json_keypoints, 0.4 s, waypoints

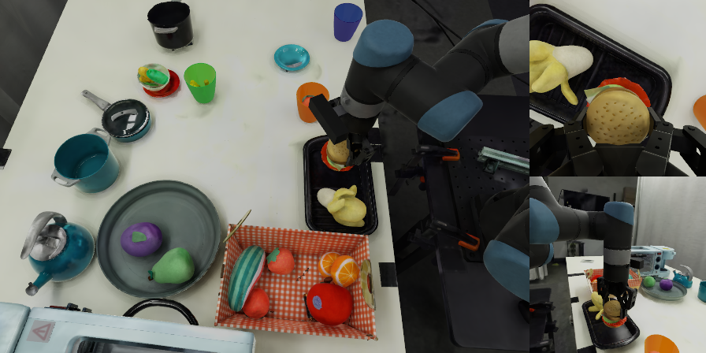R 354 -143 93, 1 0 -100, 50 -87 1, 60. Camera 499 274 750, 2 -46 -89, -100 -7 1
{"arm": {"points": [353.0, -142.4, 213.1, 333.9, -108.3, 92.8, 374.0, -177.5, 93.4]}}

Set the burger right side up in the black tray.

{"arm": {"points": [354.0, -142.9, 195.1, 344.0, -125.3, 75.1, 363.8, -160.4, 75.1]}}
